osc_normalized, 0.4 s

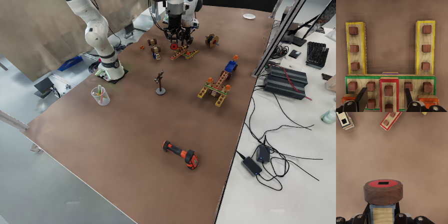R 413 -304 269, 0 -1 -100, 89 46 -1, 32. L 360 5 78, -2 3 -100, 98 -22 -2, 54. Camera 821 -1087 765, -29 48 -83, 87 49 -2

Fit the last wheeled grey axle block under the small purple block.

[0.000, 0.000, 0.000, 0.000, 0.000, 0.000, 1.00, -0.002, -0.002, -0.061, 0.001, -0.003, 0.005, -0.21]
